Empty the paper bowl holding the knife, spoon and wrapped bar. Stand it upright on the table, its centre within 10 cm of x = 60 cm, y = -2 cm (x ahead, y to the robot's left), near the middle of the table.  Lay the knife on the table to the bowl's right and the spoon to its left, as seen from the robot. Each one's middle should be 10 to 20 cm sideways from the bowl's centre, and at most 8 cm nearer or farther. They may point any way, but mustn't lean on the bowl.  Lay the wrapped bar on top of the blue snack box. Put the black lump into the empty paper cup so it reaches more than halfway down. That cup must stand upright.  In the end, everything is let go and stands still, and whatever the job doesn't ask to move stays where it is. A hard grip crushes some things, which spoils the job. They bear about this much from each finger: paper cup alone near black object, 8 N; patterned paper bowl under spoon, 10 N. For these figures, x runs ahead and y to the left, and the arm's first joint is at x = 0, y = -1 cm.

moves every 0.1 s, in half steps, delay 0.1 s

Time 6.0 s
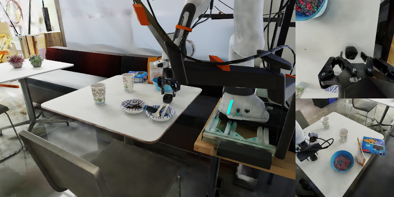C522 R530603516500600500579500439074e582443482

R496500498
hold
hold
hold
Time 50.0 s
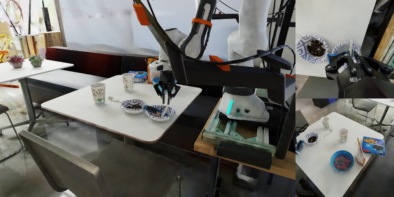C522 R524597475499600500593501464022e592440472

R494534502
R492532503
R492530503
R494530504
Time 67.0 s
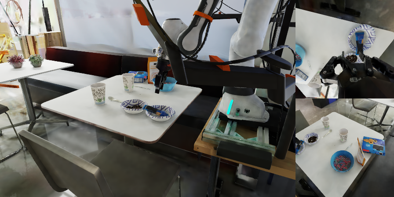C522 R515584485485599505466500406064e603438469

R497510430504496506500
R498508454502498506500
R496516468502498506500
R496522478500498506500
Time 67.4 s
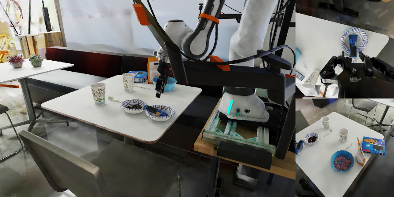C522 R515586475483598506468501405064e602438467

R496528480
R495530484
R493528487
R493526487500498504500
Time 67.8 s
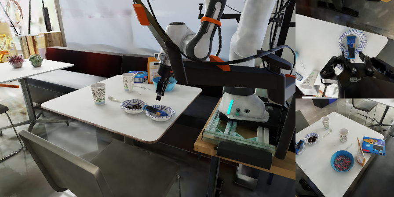C522 R515588472483598507468501405064e600439466

R491524487
R491524485
R491520485
R489514489
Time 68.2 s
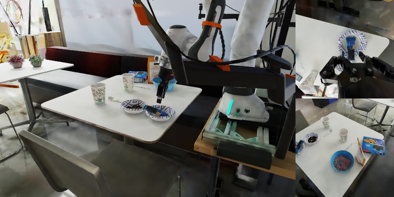C522 R516591471482598508469502405064e596439466

R487508491496498504500
R485506491496498504500
R485504491496498504500
R487504491496498504500
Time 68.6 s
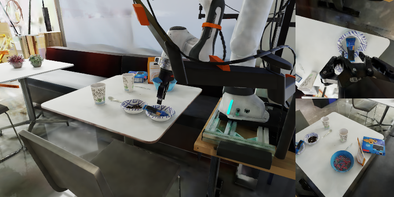C522 R516592471482598508469502405064e594439466

R489504493
R492504495
R496502500
hold
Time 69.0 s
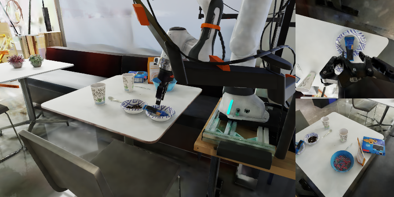C522 R514593470481598506469500405064e593440467

hold
hold
hold
hold
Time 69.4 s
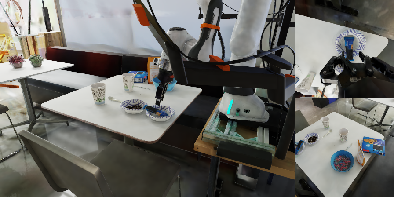C522 R514593470481598506469500405064e592440468

hold
hold
hold
hold
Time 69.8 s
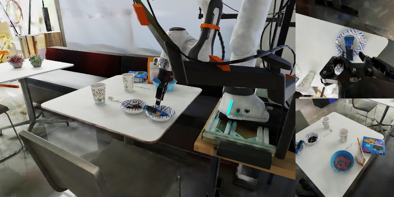C522 R514593470481598506470500405064e592440468

R496522504500498502500
R490542505500494502500
R488546501e418526596
R486558497e403534609
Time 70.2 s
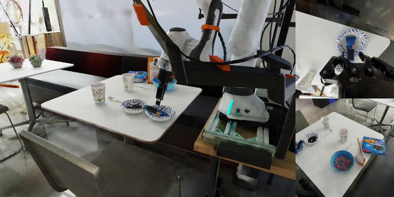C522 R514593471480598508472502404064e590440469

R485564493e399540611
R484558497494502500500e412538595
R486556503e421538582
R486550503
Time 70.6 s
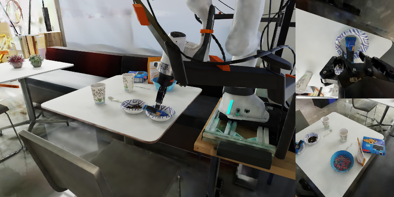C522 R513599471479598506474501403064e582443479

R484542501
R488532499
R490528499
R494528500
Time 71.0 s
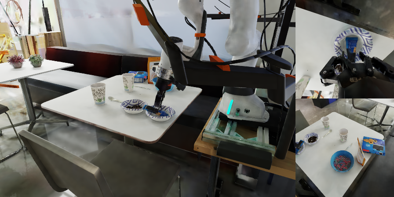C522 R512604471480598505473499404064e575447486

R496528500
R498524498
R496518498
R496512498
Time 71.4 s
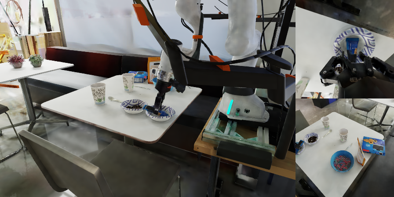C522 R512606471481598505473499404064e573448488

R496508498
R498506498
R498506498
R498506498
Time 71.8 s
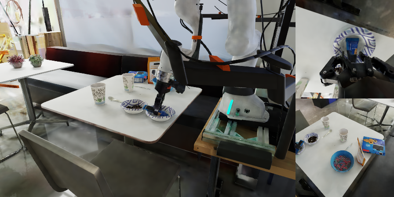C522 R512607471481598505473499404064e572449489

R498504498
hold
hold
hold
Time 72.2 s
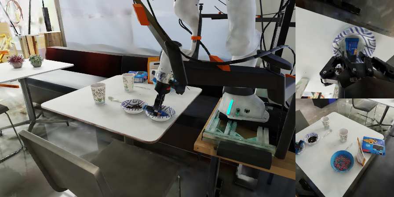C522 R511608471480598506472500404064e571449489

hold
hold
R502500500500500500460
R502500500500500500460
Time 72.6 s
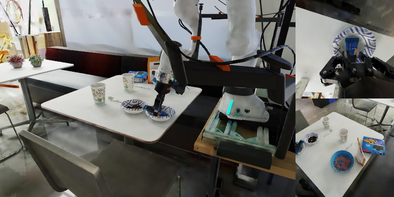C522 R511608471480598506472500404062e571449489

R502500500500500500460
R500500500500500500460
R500500500500500500460
R500500500500500500460
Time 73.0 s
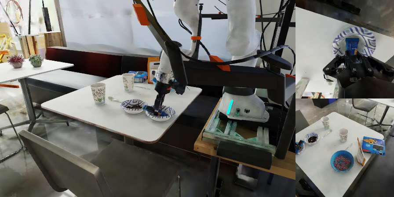C522 R512608471480598506472500404040e571449489

R500500500500500500460
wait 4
R500464500
R500430500
R502382500502492498490
